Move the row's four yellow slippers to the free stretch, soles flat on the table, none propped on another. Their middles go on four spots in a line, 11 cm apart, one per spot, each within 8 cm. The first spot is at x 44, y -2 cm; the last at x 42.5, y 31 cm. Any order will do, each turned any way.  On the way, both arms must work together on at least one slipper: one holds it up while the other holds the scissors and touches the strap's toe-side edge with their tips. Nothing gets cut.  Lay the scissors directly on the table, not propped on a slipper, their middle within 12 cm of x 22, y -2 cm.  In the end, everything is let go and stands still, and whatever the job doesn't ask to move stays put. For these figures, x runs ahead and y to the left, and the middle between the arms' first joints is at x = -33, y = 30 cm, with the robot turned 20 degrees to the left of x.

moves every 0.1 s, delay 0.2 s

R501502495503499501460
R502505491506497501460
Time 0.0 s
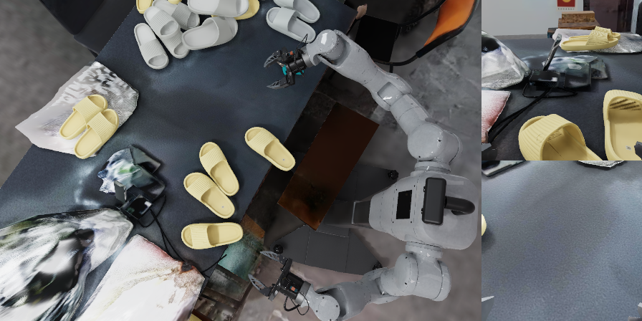C579 R527783390420558484481501598080e645776372 L515783216416527547549502587079e636809194

R504511480512494502467
R505515473517492503486
R507521463522489504495
R509524458525488505500
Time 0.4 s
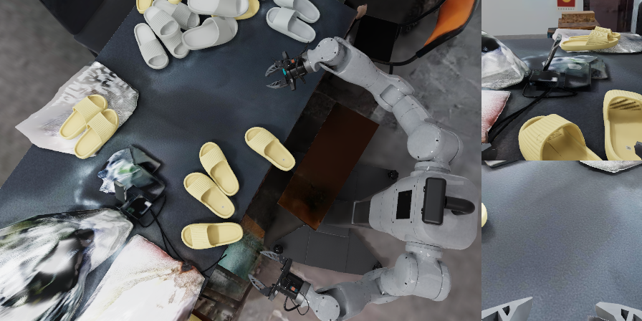C579 R528787382418556489472479594033e651779371 L515783216416527547549502587079e636809194

R511526454525487504500
R511526453525487504500
R510527453526487504500
R510528452526487504500
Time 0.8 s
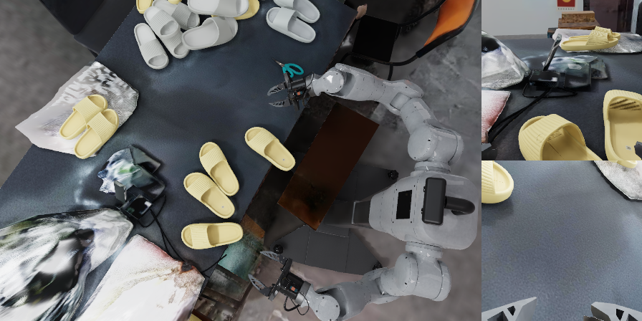C579 R531794367415553495463447576033e660782370 L515783216416527547549502587079e636809194

R511527452526487504500
R511527452526487504500e510488506
R511526452525486504500e503489507
R511527452525486503500
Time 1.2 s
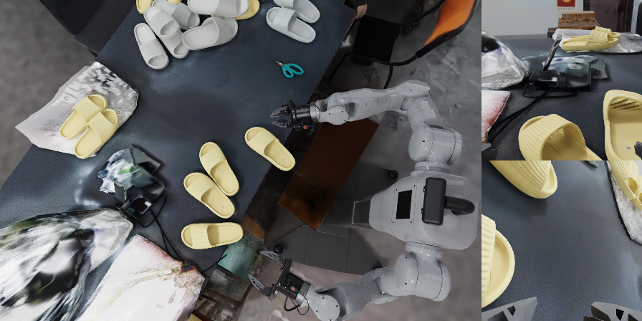C579 R534803350411546500458419542033e666780370 L515783216416527547549502587079e636809194

R509523458522489503500
R507518464519490503500
R504512475513493502500
R503508483507496501500
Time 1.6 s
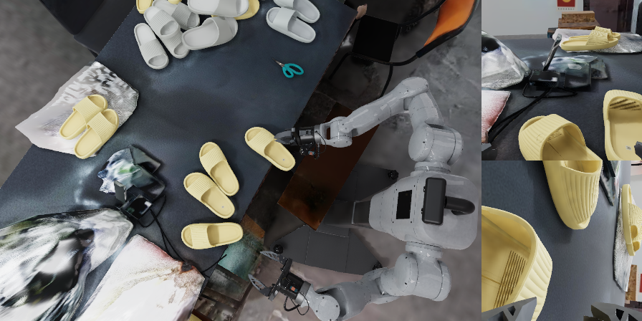C579 R538812332409540500460409502033e665779371 L515783216416527547549502587079e636809194

R501503492503498501500
R500502497
hold
hold
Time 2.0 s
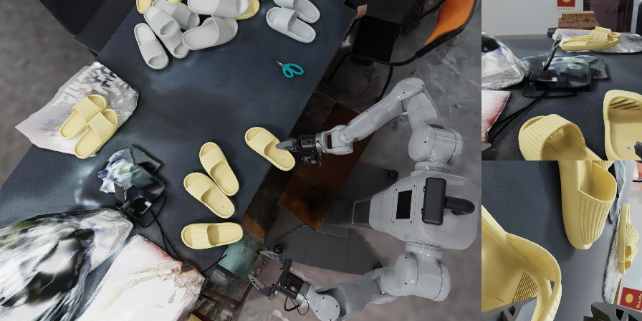C579 R538814329408540499460408497033e664780370 L515783216416527547549502587079e636809194

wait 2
R496502500
R492505500
R483510501
R476514502
R475513502
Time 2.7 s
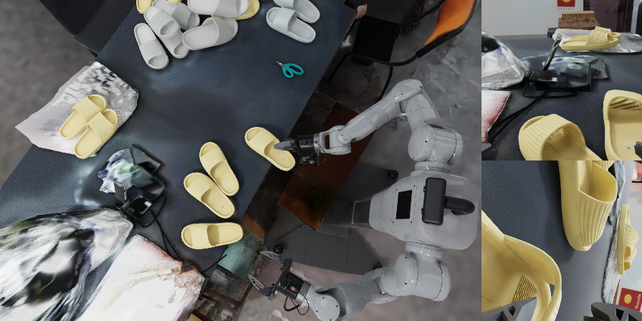C579 R535816329408539499461408497033e662782369 L515783216416527547549502587079e636809194

R476510501
R481507500
R486505500
R493503500500501500468
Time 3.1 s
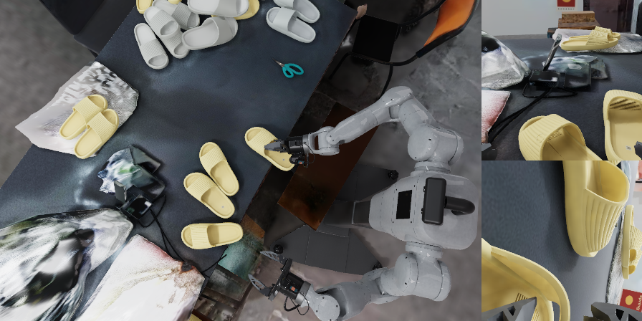C579 R526820330408539499461408497033e656787365 L515783216416527547549502587079e636809194

R498501500500501500468
R500501501500500499482
hold
hold
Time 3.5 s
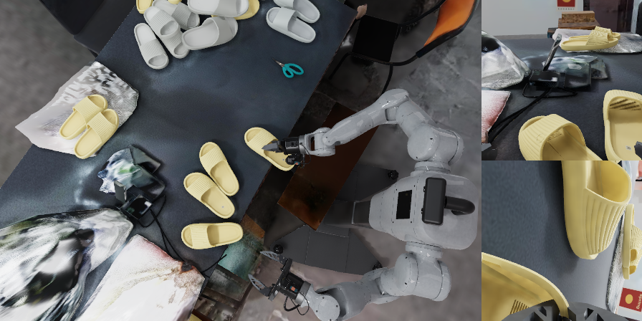C579 R524821329408539499461408497005e654789364 L515783216416527547549502587079e636809194

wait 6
R500494500
R500487500
R499476506
R499470511
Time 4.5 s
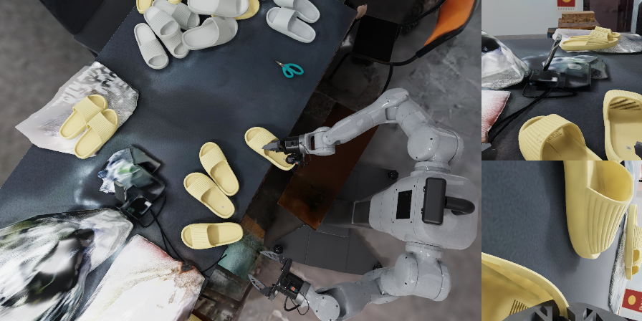C579 R524820330409541499460409497004e654787365 L515783216416527547549502587079e636809194

R497477531501502502497
R497488547
R497498563501503500497
R497502569501504500497
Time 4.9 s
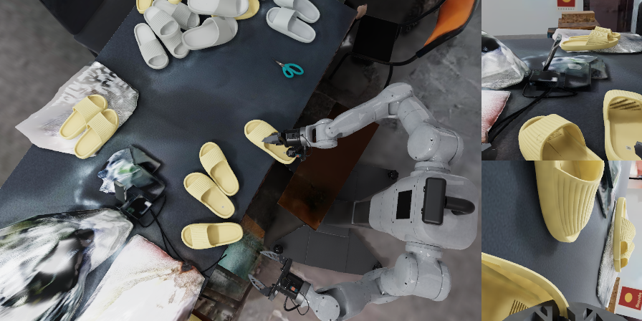C579 R523811340408539500461408498004e655782369 L515783216416527547549502587079e636809194

R497503571500504500497
R498505570500504500497
R498503571501505500497
R498504570501504499497
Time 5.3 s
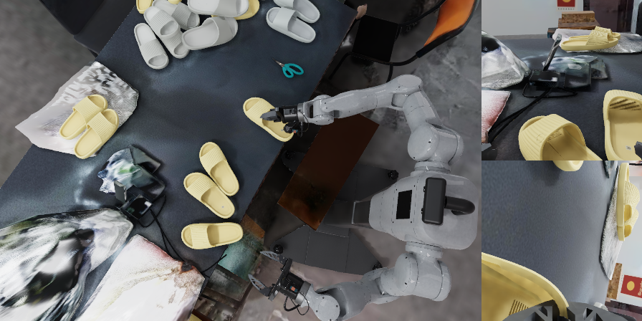C579 R521812368408539503461408499004e658776373 L515783216416527547549502587079e636809194

R496501570501504500497
R496500571500504501497
R495500569500504501497
R495501569500504501497
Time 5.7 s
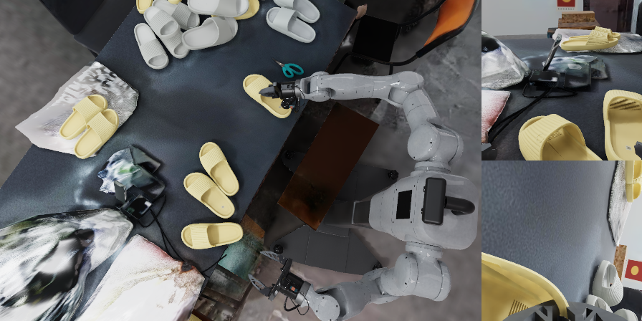C579 R520814399409540508459409500004e654774374 L515783216416527547549502587079e636809194

R495501558500504501497
R496500551500504501497
R496499533
R497499522
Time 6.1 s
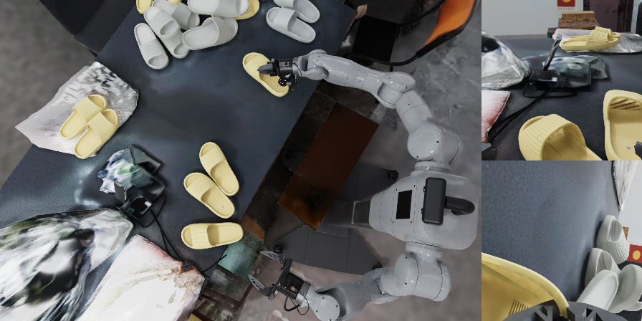C579 R519815420409540511460408501004e647774374 L515783216416527547549502587079e636809194

R497499508
R498499502
R498500498
R499501498
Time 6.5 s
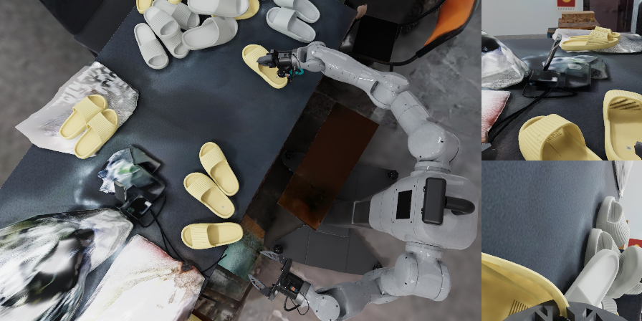C579 R518815426409540512460408502004e642774373 L515783216416527547549502587079e636809194

R499501498
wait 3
R499507499500501500497
R500514499
R500518499500502500497
R501519500
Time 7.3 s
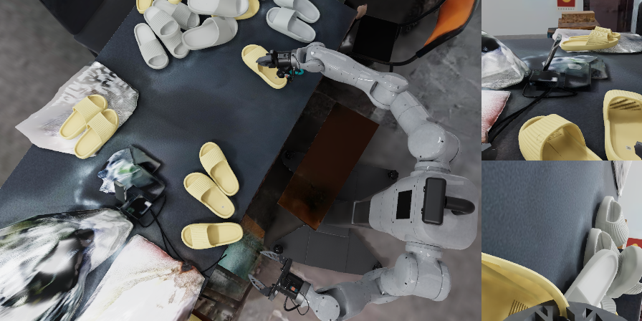C579 R518817426409539513461408502004e641774372 L515783216416527547549502587079e636809194

R501512499500502500529
R501504500499501500529
R500501499499500500520
hold
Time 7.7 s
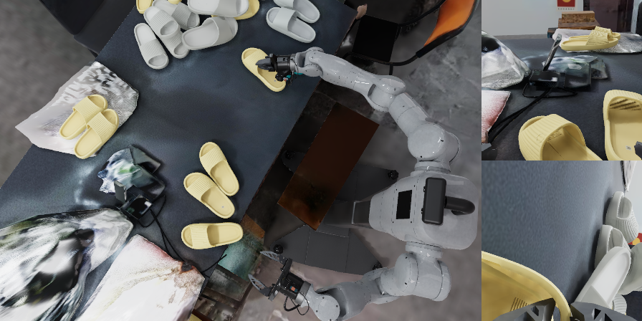C579 R518821425409539515461408503029e640776371 L515783216416527547549502587079e636809194

hold
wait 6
R507497499
R513494498
R524490493
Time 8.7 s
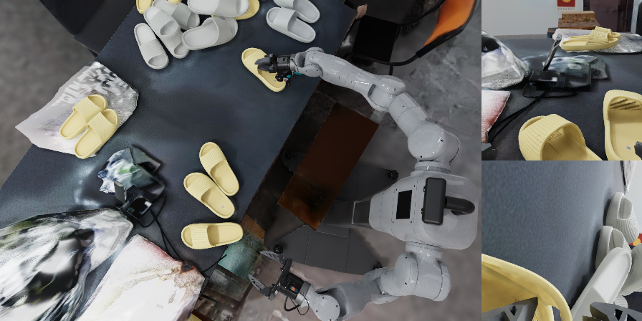C579 R518821425409539515462408504031e643775372 L515783216416527547549502587079e636809194

R529488486
R517491473502499498500
R503495462502500497500
R490493445
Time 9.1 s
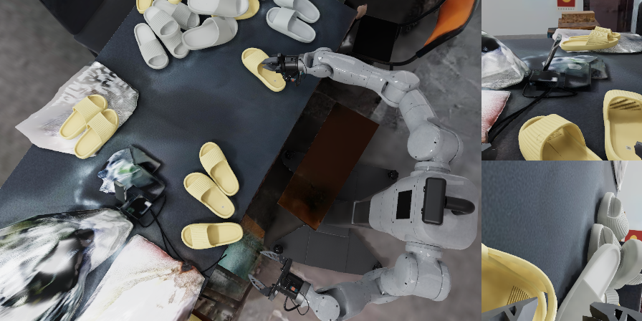C579 R527815421409539517461408504031e653773375 L515783216416527547549502587079e636809194

R485490436501500499500
R480492429
R477495426500499499500
R474495426500500499500
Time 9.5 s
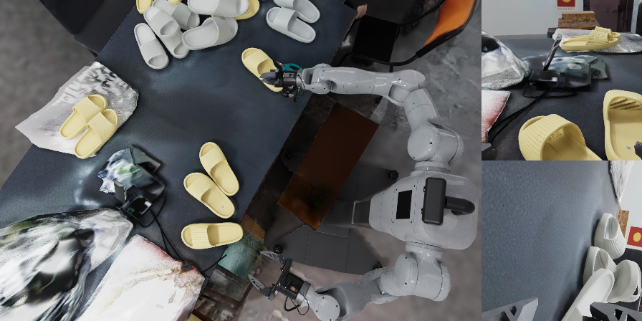C579 R521812398411540520459409503031e655775374 L515783216416527547549502587079e636809194

R472493426501500500500
R472495426500500500500
R472496426500500500500
R471495426501500500500
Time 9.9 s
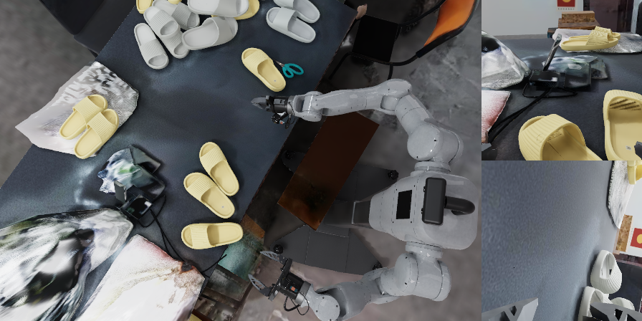C579 R512811370412542523457410503031e645782367 L515783216416527547549502587079e636809194

R471495426500500500500
R470496428500500500500
R470498429501500499500
R469501429501500499500
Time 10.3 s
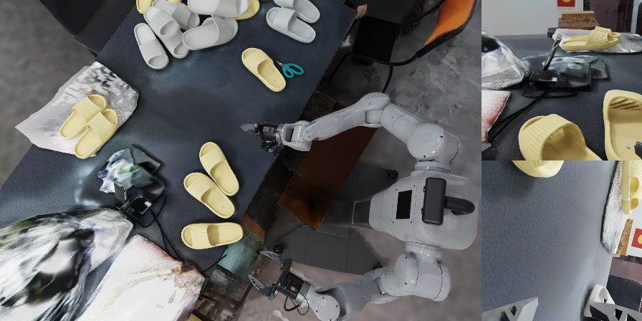C579 R501810342413543526457410503031e628788355 L515783216416527547549502587079e636809194

R468503430501501499500
R470506439
R472507446
R481506466501501500500e483501459
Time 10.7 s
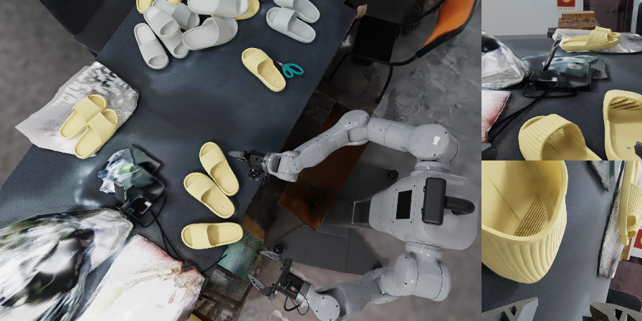C579 R487812312414544527455411503031e611789336 L515783216416527547549502587079e636809194

R488504478e491502469
R495505490
R499502497
hold
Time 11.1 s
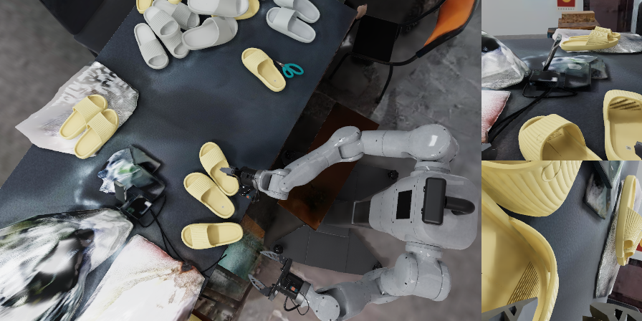C579 R483814304415544529455411503031e606789325 L515783216416527547549502587079e636809194

hold
R497503502
R493506504
R486512507500499500500
R480515509
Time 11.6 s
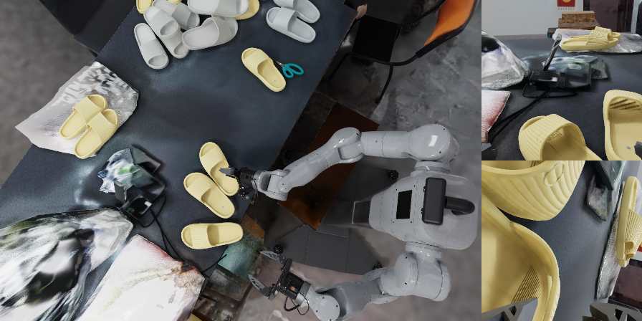C579 R481815305415544528455411503031e604788323 L515783216416527547549502587079e636809194

R479515510
R480512508
R484508506
R488506505
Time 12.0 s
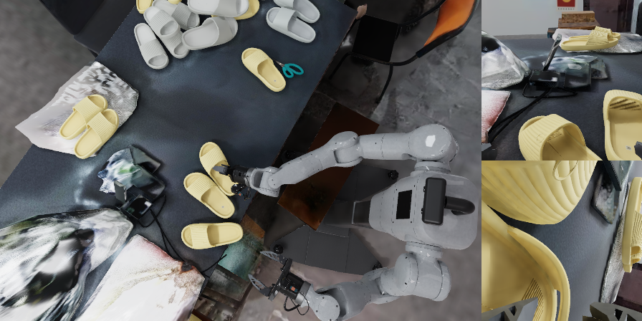C579 R473820308414544528455411502031e602786319 L515783216416527547549502587079e636809194

R493503502500500499469
R497500500500500500469
R499499499500500500483
hold
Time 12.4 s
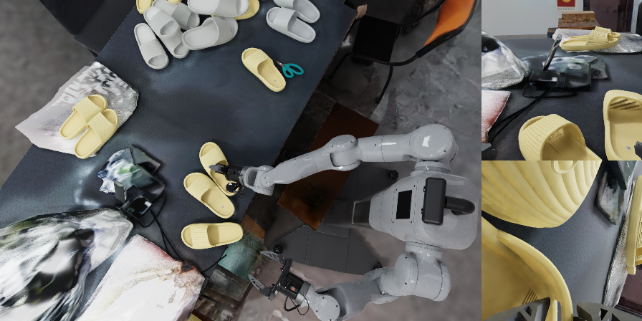C579 R470822310415544528455411503005e599783316 L515783216416527547549502587079e636809194

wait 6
R500494500
R500487500
R501476507
R503469513501499501497
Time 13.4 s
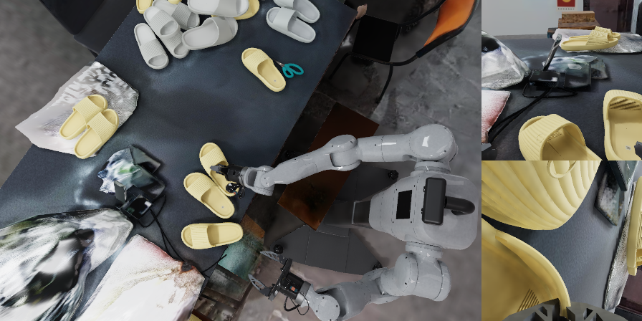C579 R471820309415545528454411503004e600783318 L515783216416527547549502587079e636809194

R510476532501498502497 L500502501500499498500
R516487547500497502497 L500504502501497495500
R523502561500498500497 L499506505502494490500
R525504565500498500497 L499511508504492488500
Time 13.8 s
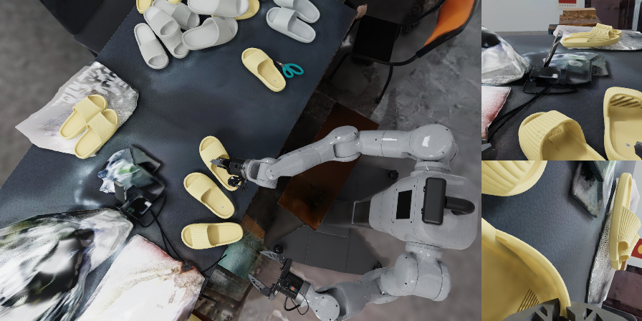C579 R474811319414544525455411501004e604785329 L516784216416530545547500588079e635809194

R516503541 L499503508502495492500
R516502542501499500497 L500507510502493484500e492454399
R521502548500496500497 L501519508501488474500e471449404
R527504571501499500497 L504532514502484466500e455455430
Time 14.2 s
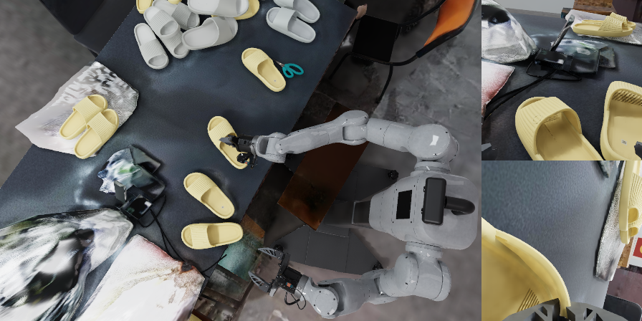C579 R481812337413544521455411500004e614787345 L514784218415535540539490592079e633807189

R526503569501498500497 L507544516502481459500e442464456
R526503566501497500497 L509559521498479461500e443471472
R526503568501498501497 L512572526493478463500e446477485
R526503567500498500497 L514588535486478473500e458489500
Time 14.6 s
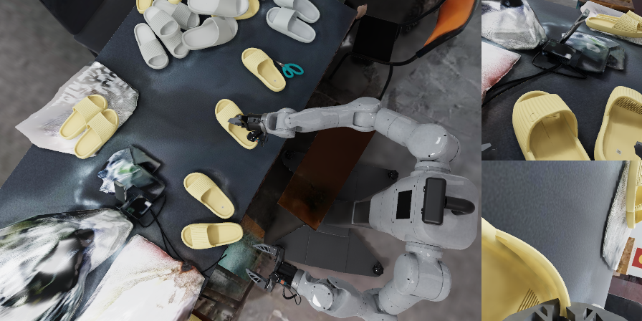C579 R491814364412544517454411497004e626786357 L510785223417544533525477594079e625801177

R527504568500499499497e524483524 L514598542481480483500e470502517
R524502561501499500497 L513587545481486493500e483511528
R521502552 L509562544486494501500
R514502535500499500497 L503534527492497503500
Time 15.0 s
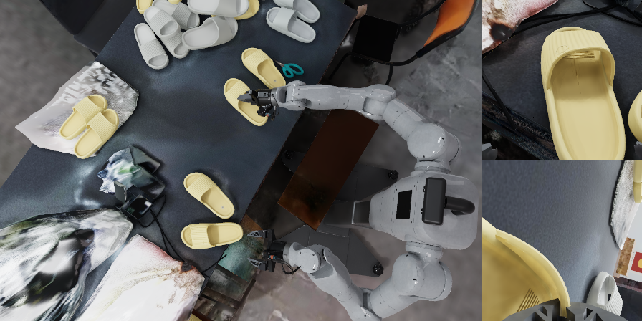C579 R500815388411544513455411495004e635781366 L512814234421562502496492600079e616800179

R509500524 L501520516495498502500
R504499512 L499508507e502505512
R501497506 L500503503e503504507
R500497502
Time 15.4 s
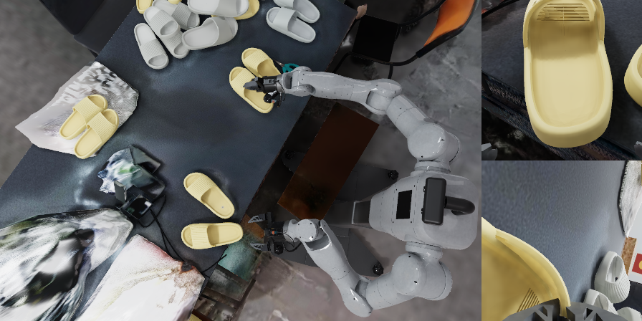C579 R504816398412545512454411495004e638778369 L512823242419558494492500600079e614803186

R500497501
R500497501
R500497501
R500498502
R500498502
R500498502
R500498501
R500498501
R501505502 L495505500
R501511503 L490510500
R501517502500499499497 L479520500
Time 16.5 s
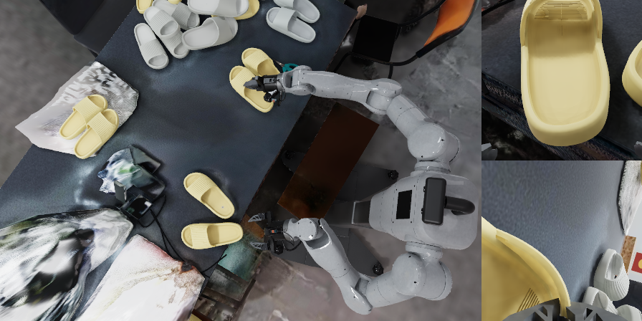C579 R504816399411544512455411495004e638778369 L512824242419559494492500600079e614804188

R501517500 L471529500
R500509501 L472524498
R500502500 L476515498e489500511
L480506499e491500511
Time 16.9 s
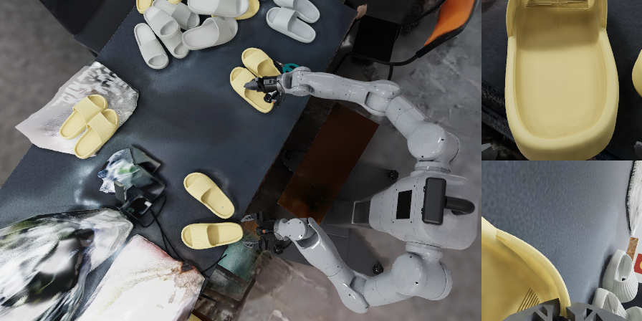C579 R505822399412545512454411495004e637779368 L502834241420559494492500600079e611803190

L484503498
R500500500500499500529 L490499498500499500460
R500500500500499500529 L495497499500499500460
R500500501500500500520 L498498500500500500460
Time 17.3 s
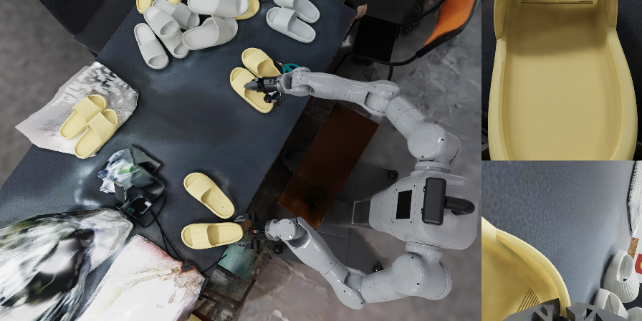C579 R505822399411545511454411495012e637779368 L496836241420559493492500600071e608803192

L499498500500500500460
L499498500501500501460
L499498500
L499498499
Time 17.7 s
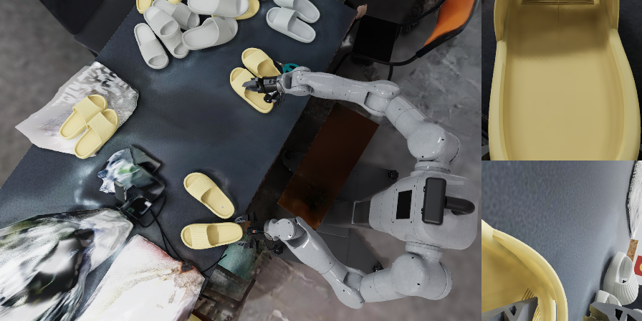C579 R505822399411545511454411495031e637779368 L496836241420559494492500600071e607803193

L499498499
L499498499
L499498499
hold
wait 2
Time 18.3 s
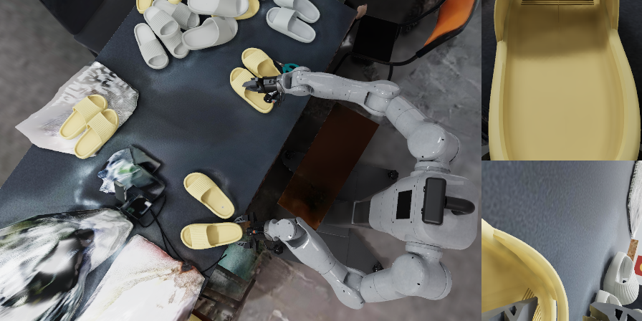C579 R505822399411545511454411495031e637779368 L496836241419559494492500600071e607803193

hold
R506496499 L500492501
R513493499 L500485501
R526489499498502500500 L499466500
R535487497497503500500 L499451500
R533490498494506501526 L498442508500501501490
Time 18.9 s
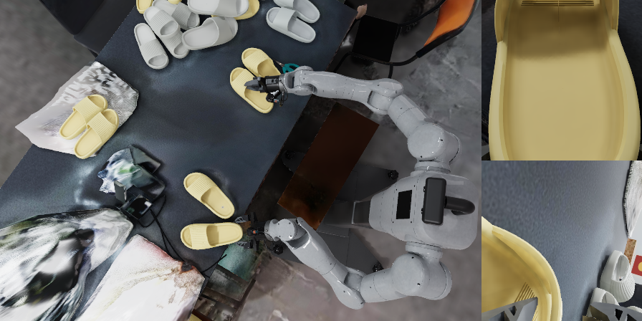C579 R510818399411544512455411497031e643778370 L497831240420560493492500600071e606803193

R528496500490509502526 L500444515501503501490e487499520
R530499502484513504514 L503461536501508502490
R533497505481516505500 L507479551501511501490
R535500506480517505500 L511493566500515500490
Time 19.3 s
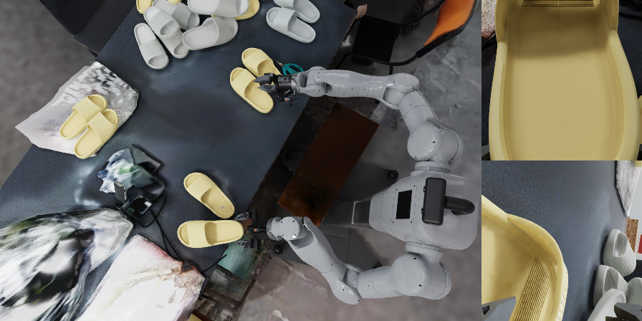C579 R523814400411542518462410523057e658776373 L497810250419559499499500600071e602802200

R534502507479518506500 L512497571500516501490
R533506508478519506500 L513500573500517501490
R532507508477519506500 L513500573500517500490e481490518
R532507509477519506500 L512500572500516501490e479487520
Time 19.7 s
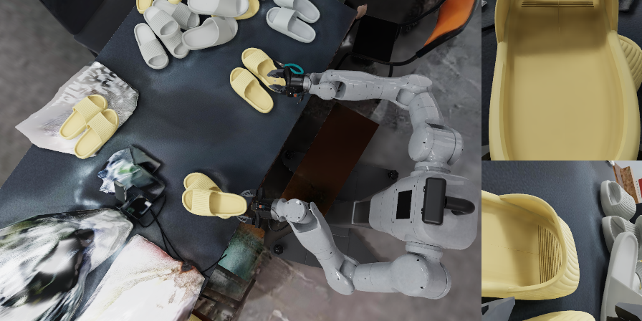C579 R536814404414542529481421558057e669779370 L502809279421559519522499597071e596800208

R532506510478519506500 L512500572500516501490
R531506510477520506500 L513507572499517501490
R530505510477520507500 L511512570499516501490
R529505511478520507500 L511520567499515501490
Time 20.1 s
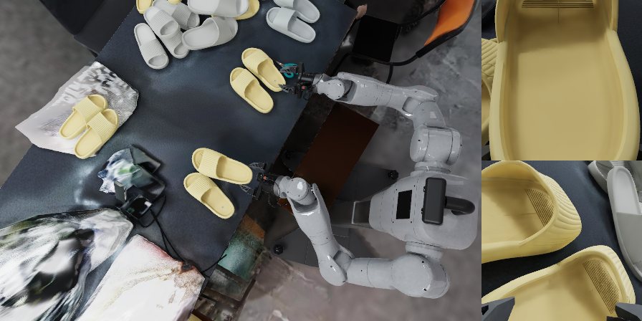C579 R547816407419546537504441581057e675786362 L507810305426558535542498591070e591796216

R529506511478520507500 L511524566499515501490
R527508512478520507500 L512528565499515501490
R526510513477520507500 L511528564499515501490
R521510513480517507500 L509526556498513501490
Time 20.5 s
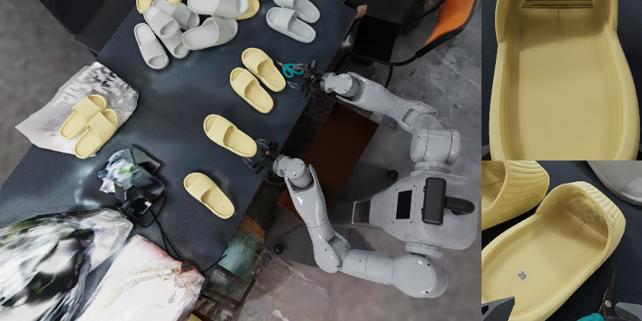C579 R559819412427553544533472590057e676796351 L512819333436557552562498579070e586790228

R517510513483516507500e490512484 L507523548498511501490
R511509510488511504500e493507492 L504516533499507501490
R507506506493506502500 L501510519499504501490
R503502503497503501500 L499504508
